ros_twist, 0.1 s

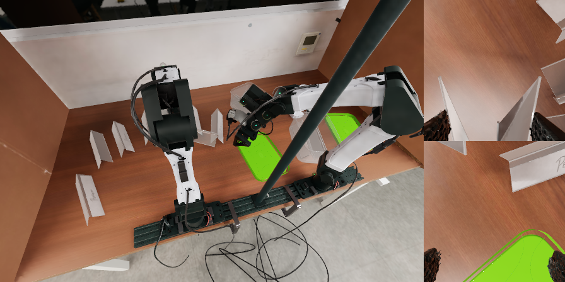R 241 6 117, 26 36 -90, 80 -60 -1, 82. L 333 236 123, -5 1 -100, 83 -55 -4, 57. Camera -168 234 667, 59 -16 -79, -26 -96 0

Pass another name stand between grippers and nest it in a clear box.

right_twist: {linear: {x: 0.015, y: 0.031, z: -0.003}, angular: {x: 0.00, y: -0.02, z: 0.12}}
right_gripper: {position: 0.082}
left_twist: {linear: {x: 0.008, y: -0.031, z: 0.005}, angular: {x: -0.04, y: 0.02, z: 0.04}}
left_gripper: {position: 0.054}
